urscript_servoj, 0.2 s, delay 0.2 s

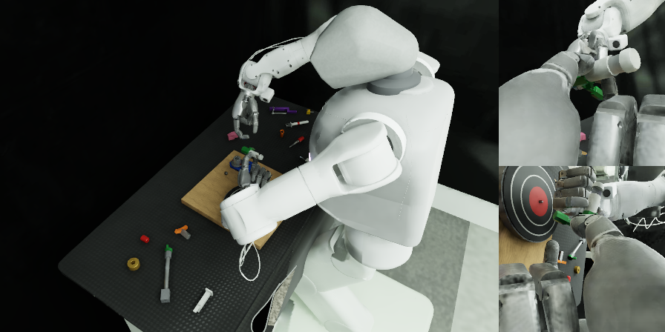R joints 106 -28 -37 67 -28 44 1, 427 -47 219, -75 51 -42, -58 -20 79, 26, tips -42 -79 196, -39 -112 195, -21 -77 97, -3 -80 91, 17 -87 79. L joints 66 -38 -24 78 61 49 -20, 372 38 214, 29 -60 75, -24 -80 -55, 16, tips -41 88 192, -41 112 193, -20 80 101, 0 82 92, 19 85 84. Camera -75 837 1086, 35 -61 -71, -86 -51 1
servoj([1.8422, -0.4889, -0.6486, 1.1773, -0.4932, 0.7617, 0.0155]) # right
rq_move(185) # right
set_thumb([-0.042, -0.079, 0.196]) # right
set_index([-0.039, -0.112, 0.195]) # right
set_middle([-0.021, -0.077, 0.097]) # right
set_ring([-0.003, -0.080, 0.091]) # right
set_little([0.017, -0.087, 0.079]) # right
servoj([1.1527, -0.6581, -0.4237, 1.3606, 1.0722, 0.8605, -0.3422]) # left
rq_move(213) # left
set_thumb([-0.041, 0.088, 0.192]) # left
set_index([-0.041, 0.112, 0.193]) # left
set_middle([-0.020, 0.080, 0.101]) # left
set_ring([0.000, 0.082, 0.092]) # left
set_little([0.019, 0.085, 0.084]) # left

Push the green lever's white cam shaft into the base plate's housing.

servoj([1.8618, -0.4757, -0.6865, 1.1759, -0.4769, 0.7523, 0.0398]) # right
rq_move(186) # right
servoj([0.9712, -0.5508, -0.2501, 1.3443, 1.0937, 0.9287, -0.2415]) # left
rq_move(255) # left
